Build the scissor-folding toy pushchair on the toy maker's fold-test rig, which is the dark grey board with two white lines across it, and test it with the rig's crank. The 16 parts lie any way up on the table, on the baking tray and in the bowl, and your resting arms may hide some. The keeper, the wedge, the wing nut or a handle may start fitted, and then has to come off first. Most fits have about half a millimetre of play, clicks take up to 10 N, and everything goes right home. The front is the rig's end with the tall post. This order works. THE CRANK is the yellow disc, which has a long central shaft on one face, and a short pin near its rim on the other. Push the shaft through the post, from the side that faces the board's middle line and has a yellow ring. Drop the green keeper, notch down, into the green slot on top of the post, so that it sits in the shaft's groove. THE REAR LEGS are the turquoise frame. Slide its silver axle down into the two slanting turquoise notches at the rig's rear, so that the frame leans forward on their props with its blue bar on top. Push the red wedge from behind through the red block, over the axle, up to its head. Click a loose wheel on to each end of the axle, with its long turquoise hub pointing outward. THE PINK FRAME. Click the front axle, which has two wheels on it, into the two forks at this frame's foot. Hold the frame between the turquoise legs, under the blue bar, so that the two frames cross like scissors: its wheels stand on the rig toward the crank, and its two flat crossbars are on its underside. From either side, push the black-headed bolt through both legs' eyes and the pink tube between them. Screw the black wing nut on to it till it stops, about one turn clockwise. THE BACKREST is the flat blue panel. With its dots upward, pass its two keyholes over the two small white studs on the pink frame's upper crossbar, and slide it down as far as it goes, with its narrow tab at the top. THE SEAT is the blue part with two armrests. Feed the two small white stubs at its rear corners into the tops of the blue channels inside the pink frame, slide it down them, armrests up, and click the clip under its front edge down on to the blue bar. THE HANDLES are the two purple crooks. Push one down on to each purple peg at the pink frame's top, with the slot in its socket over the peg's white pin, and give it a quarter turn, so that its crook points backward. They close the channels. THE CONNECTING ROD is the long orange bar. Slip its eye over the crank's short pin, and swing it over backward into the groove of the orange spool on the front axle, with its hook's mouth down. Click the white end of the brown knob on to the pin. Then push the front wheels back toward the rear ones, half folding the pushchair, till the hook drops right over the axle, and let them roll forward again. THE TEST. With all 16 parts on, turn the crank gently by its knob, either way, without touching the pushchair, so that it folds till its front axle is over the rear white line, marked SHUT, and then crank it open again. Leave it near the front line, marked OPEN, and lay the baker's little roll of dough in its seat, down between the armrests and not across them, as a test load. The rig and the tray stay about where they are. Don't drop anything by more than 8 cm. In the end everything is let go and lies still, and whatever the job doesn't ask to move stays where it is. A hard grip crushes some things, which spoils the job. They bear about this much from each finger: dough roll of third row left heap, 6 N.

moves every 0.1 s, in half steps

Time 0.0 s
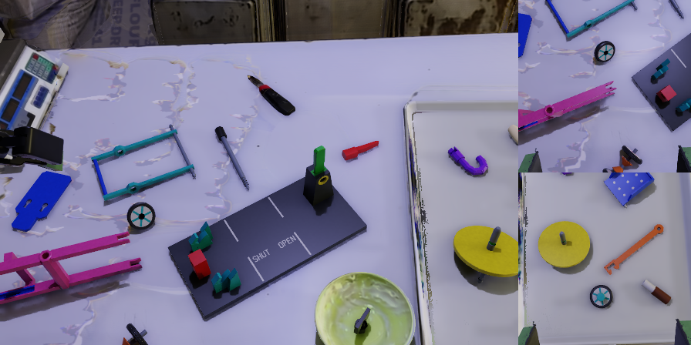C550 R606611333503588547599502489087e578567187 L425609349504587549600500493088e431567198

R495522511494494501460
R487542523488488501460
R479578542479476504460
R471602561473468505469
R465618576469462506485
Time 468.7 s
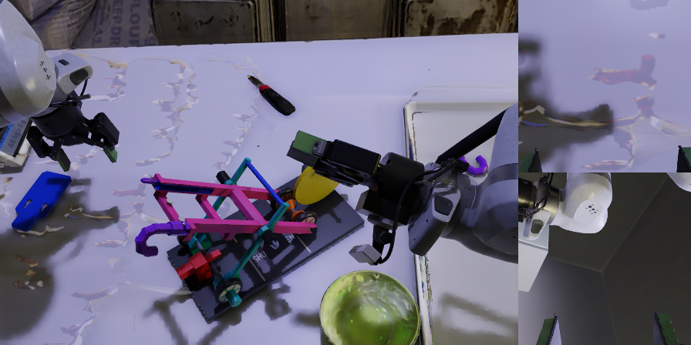C550 R500626367407472526510417445064e613557287 L406682408511599502599488504088e422557307

R507422563577500463500 L416546532497526506500
R509422563577500465500 L416546532499526506500
R509422563577498465500 L417546535499526506500
R510422566579498465500 L418546533499526506500
R510422568579498465500 L420544533497526506500
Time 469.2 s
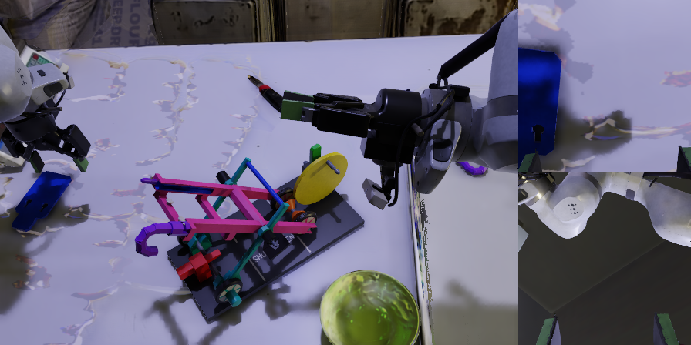C550 R497615374401488510498446416064e603550281 L389688410507600499599493488088e416563313

R510420570579498465500 L418544533497526506500
R508420569578498467500 L418546533497526506500
R508420569578496467500 L420546533499526506500
R508420569580496467500 L422546533500524504500
R513436560561498481500 L448536530500518502500
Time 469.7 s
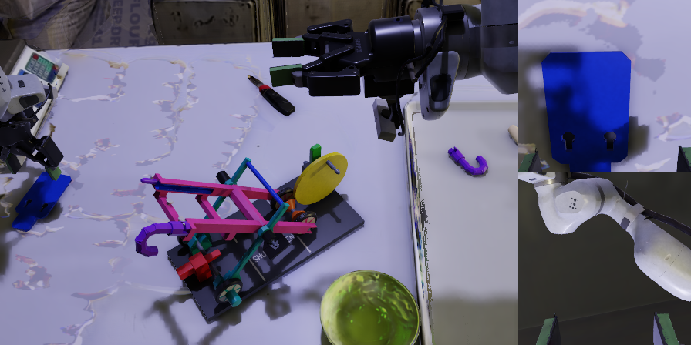C550 R495603381401510502496486401064e594546276 L373694412502600497596497473088e411569318

R518454548541502493500 L473528525500510500500
R526472537524504501500 L493518521
R530484534517504506500 L504514519
R532486534515504508500 L506510517
R532484534513504510500 L506512515
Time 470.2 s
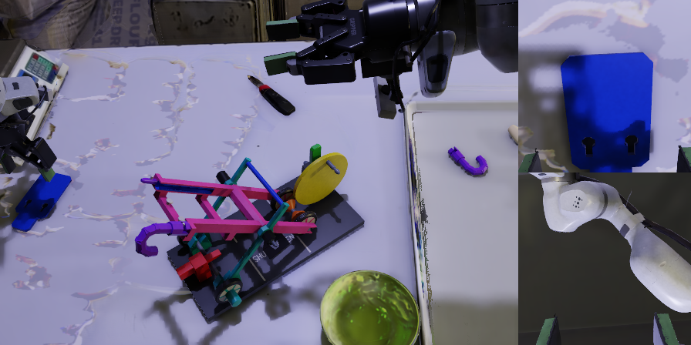C550 R494601383401515503497496400064e591545275 L370695414501600497596498471088e409572319

R529482530511504509500 L506512515
R518482522507502509500 L505512511
R509484513503500508500 L503508506
R501490506501498508500
R500496502
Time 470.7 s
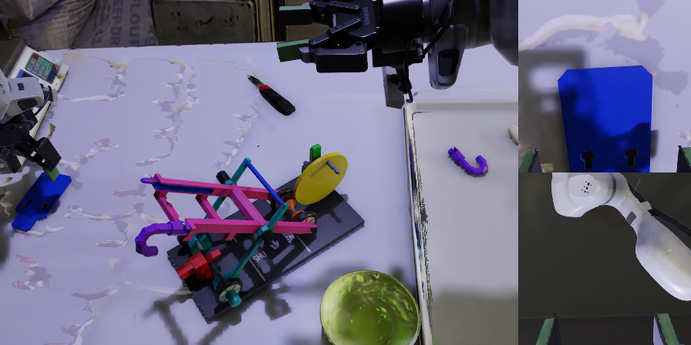C550 R498599387401511505495500400064e594546276 L371697416502600497595497470088e409574321

L498496498
R495500495 L500496498
R493500495 L500496496
R493500495 L500496496
R496502498 L500496496
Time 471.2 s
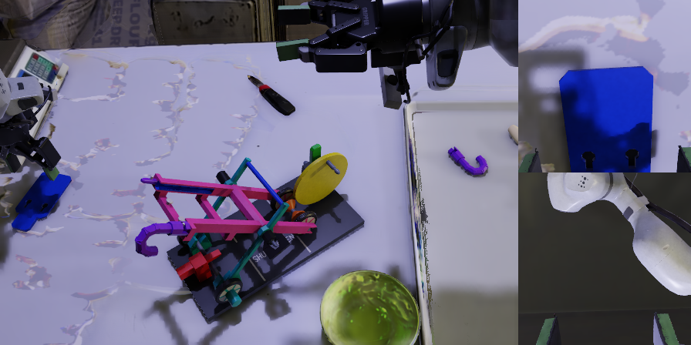C550 R497598386401509504496500400064e596547278 L371697416502600497595497470088e409574321

L500496496
R502504500 L500496496
L500496498
L502496498
L502496498
L502498498
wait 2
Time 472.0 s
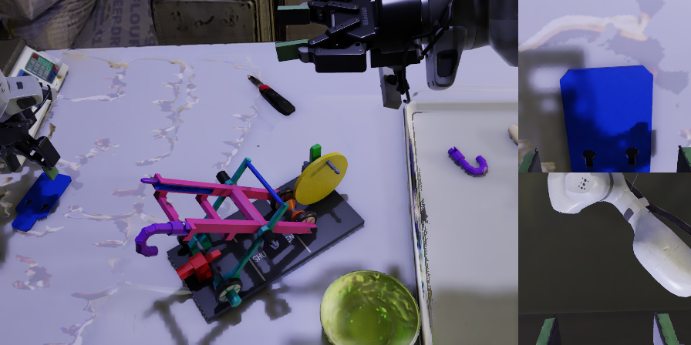C550 R497598386401510504496501400064e596547278 L371697416502600497595497470088e409574321

hold
hold
hold
hold
hold
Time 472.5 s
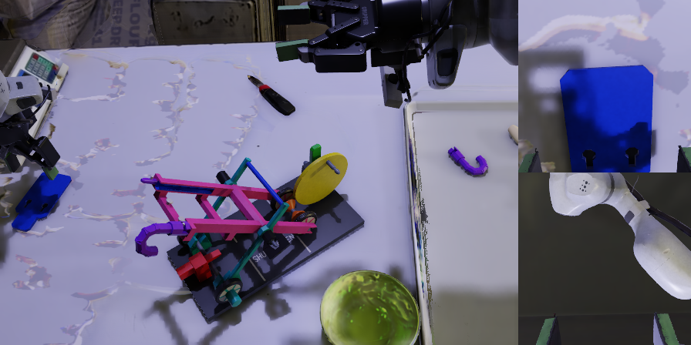C550 R497599387401511505496501400064e595547277 L371697416502600497595497470088e409574321

hold
hold
hold
hold
hold
hold
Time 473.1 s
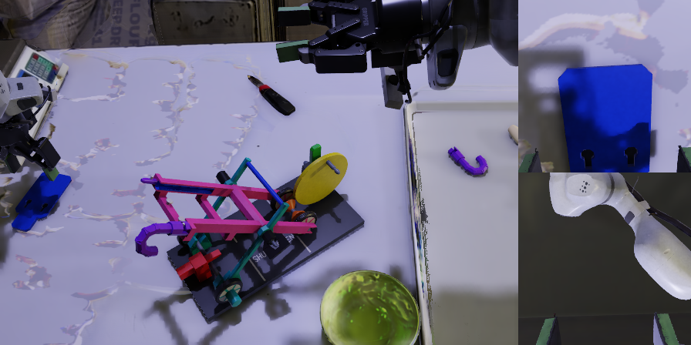C550 R497599386401511505495500400064e595546277 L371697415502600497595497470088e409574321

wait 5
L500522500
L500542500500500502500
L500560502
L499574506
L497578510
L496576514
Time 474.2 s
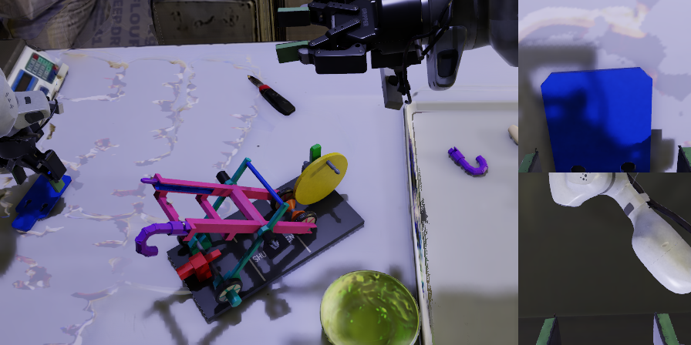C550 R497599386401511504496500400064e595546277 L372705413502600496595497469088e408576322

L494554515
L494534517
L492518519
L492510519
L492510519
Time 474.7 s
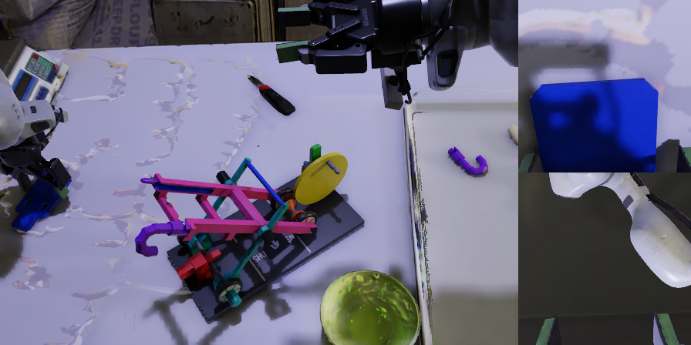C550 R497599386401511504496500400064e595546277 L372709413502600496595497469088e408579324

L492510517
L494512515
L495510509
L497508506
L498502502
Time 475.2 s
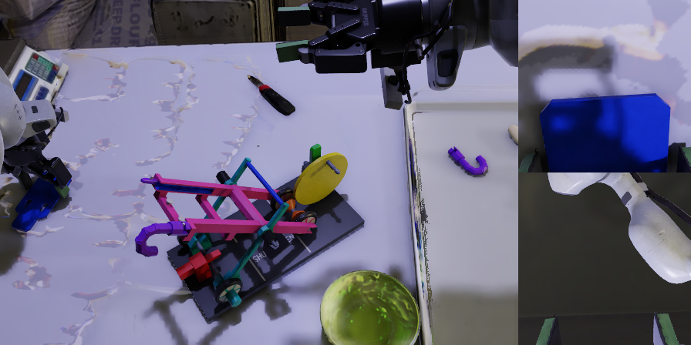C550 R497599386401511504496500400064e595546277 L371711415501600497595498469088e407580325

hold
L500496498
L500496496
L500496496
L500496496
L500494496
L500492496
L500492496
L500492496
L502492496
L502492496
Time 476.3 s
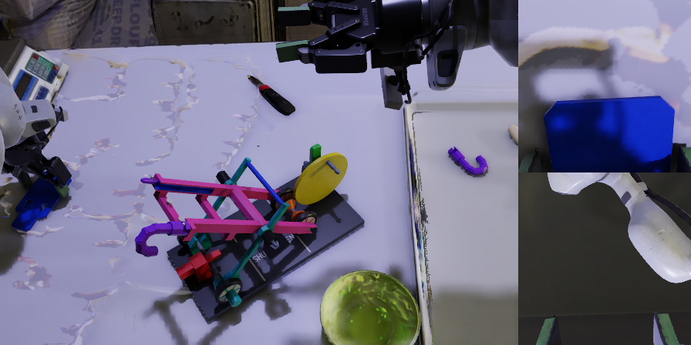C550 R497599386401511504496500400064e595546277 L371711416501600497595498470088e407581325

L502494496
L503494494
L503498494
L503500492
L503500492
L503500492
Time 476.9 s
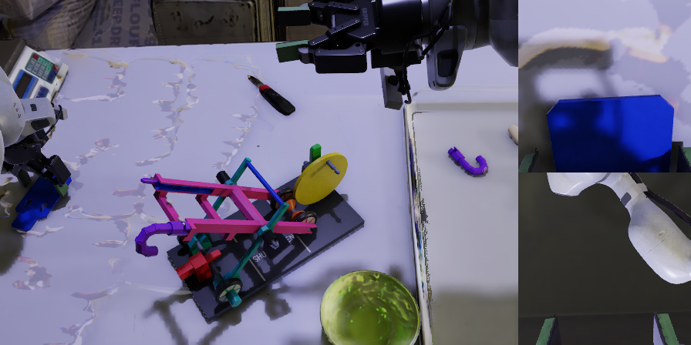C550 R497599386401511504496500400064e595546277 L371710416501600497595498470088e408580325

L503500494
L503500494
L502500496
hold
hold
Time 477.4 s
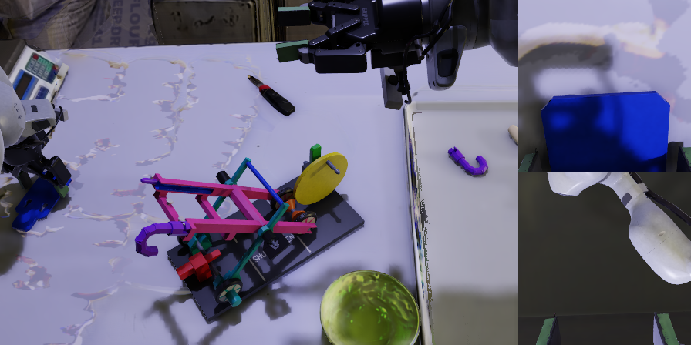C550 R497599386401511504496500400064e595546277 L371710415501600497595498470088e408580325

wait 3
L500502502
L500506502
L500506502
L500506502
L500504502
L500504502
L500504504500500502460
L500504504500500502460
L498504504500500502460
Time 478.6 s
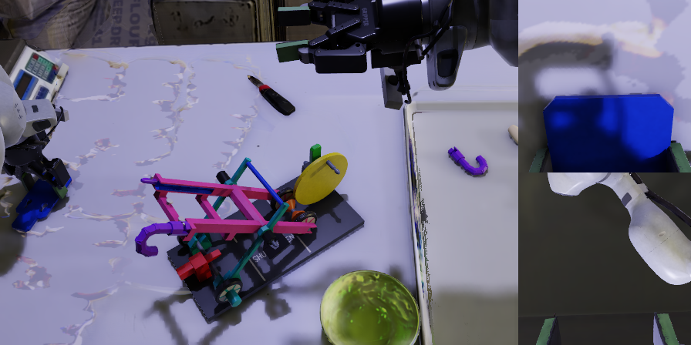C550 R497599386401511504496500400064e595546277 L371710415501600496595498470075e408580325

L498504504500500500460
L498504502500500500460
L496504502500500500460
L498504502
L498504504
L498504504
L498504504
L498504504
L498504504
L498504504
L498504504
L498504504
L498502504
L498502502
hold
R482492502 L500476502
R464486502500502498500 L500450502
R433474504 L519416494493492495490
